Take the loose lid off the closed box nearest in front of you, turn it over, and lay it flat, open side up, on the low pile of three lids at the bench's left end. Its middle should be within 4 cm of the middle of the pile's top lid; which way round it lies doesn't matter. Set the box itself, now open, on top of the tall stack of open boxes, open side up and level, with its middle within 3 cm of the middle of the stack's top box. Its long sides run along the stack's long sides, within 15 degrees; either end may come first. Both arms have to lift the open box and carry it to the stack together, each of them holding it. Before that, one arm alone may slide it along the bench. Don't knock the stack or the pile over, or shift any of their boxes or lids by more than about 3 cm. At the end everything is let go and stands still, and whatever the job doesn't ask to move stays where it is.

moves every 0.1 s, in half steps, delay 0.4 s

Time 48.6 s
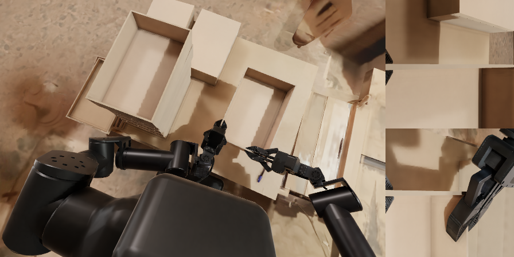C579 R556693265427555540543491590006e604614168 L531696298538555574590496456006e420651255

R488478488501500496496 L486480488502500498495
R488480490 L486480490502500498495
R489478492502500498496 L487480494
R489478496 L485478496500500498495e481498485
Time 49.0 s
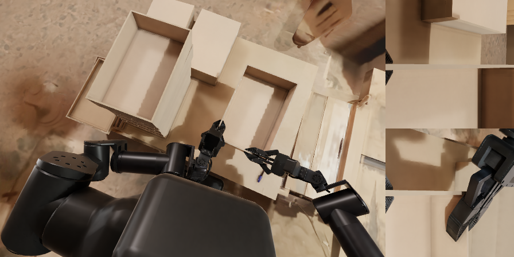C579 R554688264428556541542488590006e606607166 L528691296540552575590494457006e417651253

R488476498502500498496 L486478500e479498483
R488476498 L484478500500500498495
R488476498500502498495 L486478500
R488476500 L486478500502500500495
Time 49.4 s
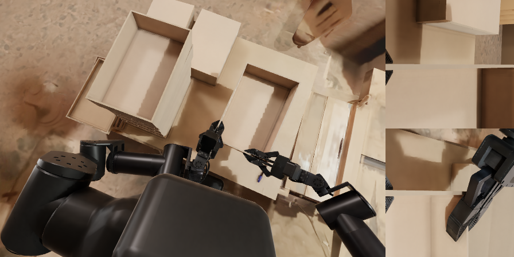C579 R551683263429557542542486589006e609600165 L526685295541550576589493456006e414650253

R488476500500502498495 L486478502502500500495
R488476500502502498496 L486478502502502498495e482496489
R488476502 L486478504e482496487
R486478500 L484480502
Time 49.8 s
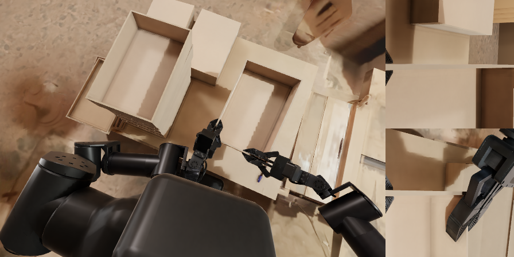C579 R549678263430557543543485589006e611594166 L524680295542549576589492455006e411649252

R486476502500502498496 L485478504
R486474504 L487476508500502500495
R489474506 L487476508
R489476506 L487474508e487496494
